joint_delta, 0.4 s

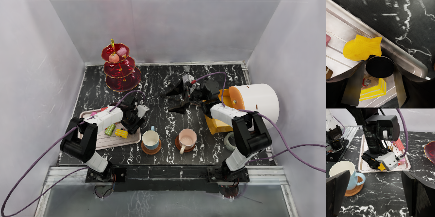R joints 22 94 51 55 -75 13, 292 -16 239, -10 99 5, 99 10 -3, 86. L joints -23 91 51 -37 5 18, 248 193 19, 18 -16 -97, -67 -74 0, 46. Camera -168 -4 953, 51 2 -86, 0 -100 -2

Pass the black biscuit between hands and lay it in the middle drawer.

R500500500501505498501 L500496508489500500455
